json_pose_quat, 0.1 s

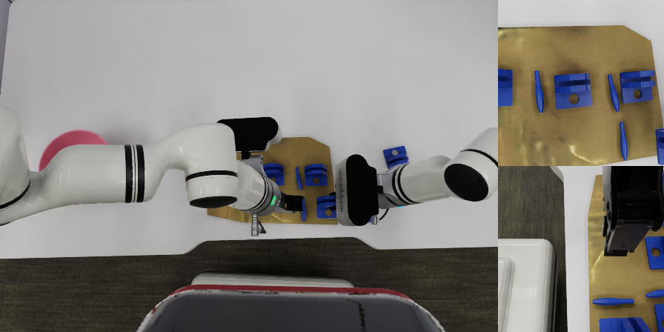R 244 -116 70, 0 36 -93, 100 1 0, 19. L 227 -17 105, -1 -27 -96, -3 -96 27, 17. Camera 143 7 861, 21 5 -98, 1 -100 -5
{"right": {"position": [0.244, -0.116, 0.070], "rotation": [0.129, -0.690, -0.700, -0.130], "gripper": 0.019}, "left": {"position": [0.227, -0.017, 0.105], "rotation": [0.137, 0.990, -0.014, -0.002], "gripper": 0.017}}

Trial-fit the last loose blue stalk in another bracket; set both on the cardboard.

{"right": {"position": [0.242, -0.109, 0.041], "rotation": [0.130, -0.690, -0.700, -0.130], "gripper": 0.000}, "left": {"position": [0.241, 0.055, 0.115], "rotation": [0.111, 0.994, -0.025, 0.004], "gripper": 0.016}}
